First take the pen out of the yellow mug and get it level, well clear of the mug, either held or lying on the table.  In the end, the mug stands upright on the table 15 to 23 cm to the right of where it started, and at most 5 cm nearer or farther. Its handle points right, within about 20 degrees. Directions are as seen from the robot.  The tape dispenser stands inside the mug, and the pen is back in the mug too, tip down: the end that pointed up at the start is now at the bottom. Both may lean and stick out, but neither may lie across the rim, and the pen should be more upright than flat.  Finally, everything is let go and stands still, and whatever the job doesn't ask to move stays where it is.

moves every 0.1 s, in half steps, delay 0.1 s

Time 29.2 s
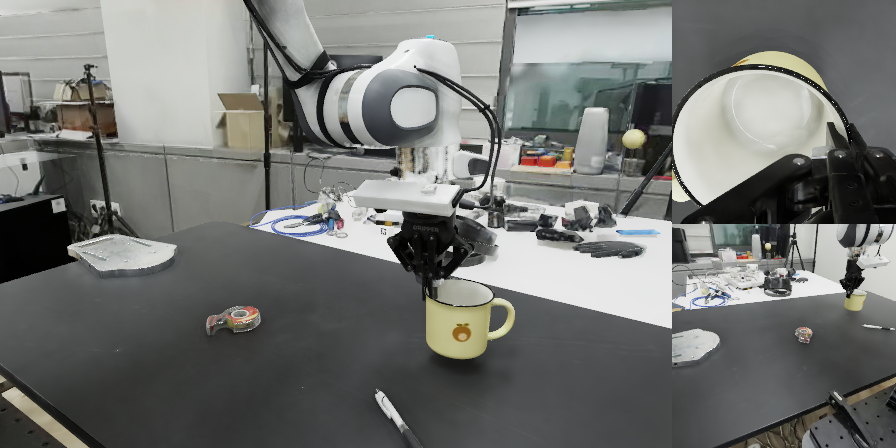C517 R538576411505600495424508565004e455442361

R557516521502554500497
R557518519502552500497
R551518519502546500497
R545516520500540500497
R535518522500530500497
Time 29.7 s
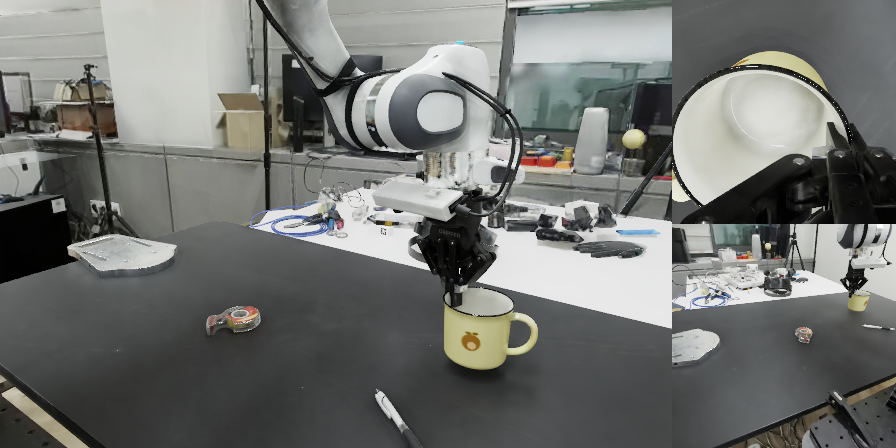C517 R547578410504600494448508585004e458448364

R527518523500520500497
R521520524502516502497
R517522523502512502497
R516522521502512502497
R516518519500510500497
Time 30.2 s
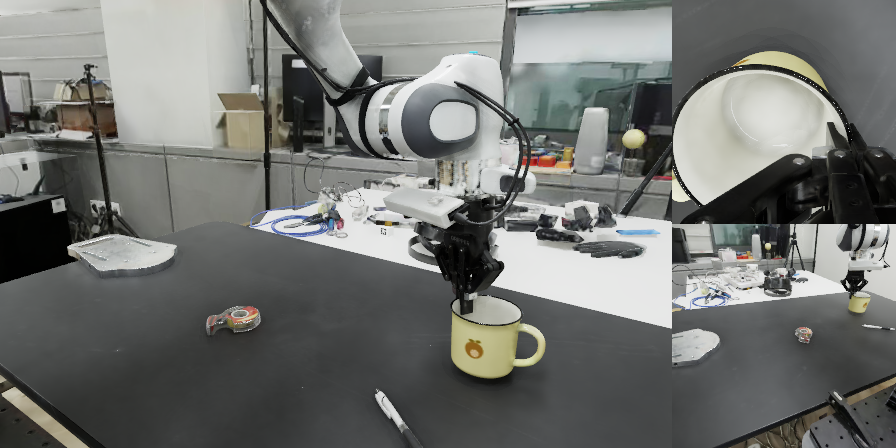C517 R550581410503600493458508590004e460452366

R514514520500508500497
R510508520
R508504521
R506502519
R504502520
